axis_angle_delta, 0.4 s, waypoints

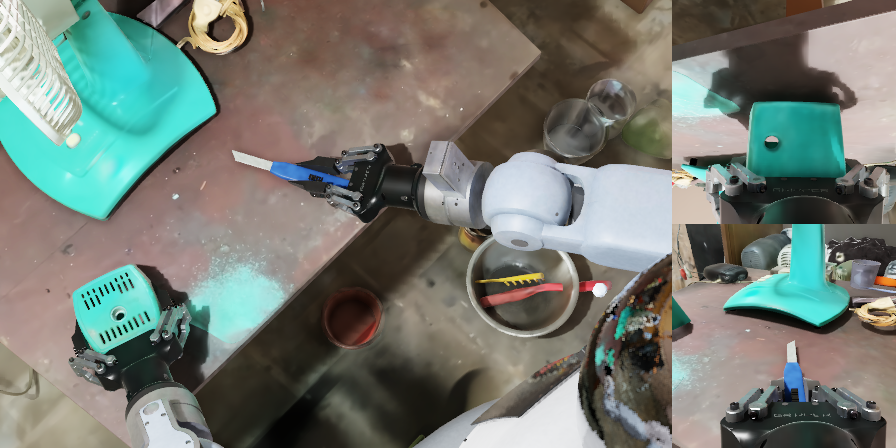R 498 -62 12, 74 50 -44, 57 -82 2, 21. L 485 205 44, 84 -14 -52, 16 99 -1, 91. Camera 76 201 1218, 27 -20 -94, -60 -80 0

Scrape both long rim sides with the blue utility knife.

right position: -0.3 0.3 -0.6; rotation: 0.39 0.26 0.89 0.8; gripper: 0.0
left position: 0.1 0.1 -0.4; rotation: 0.00 -0.98 -0.22 0.2; gripper: 5.0
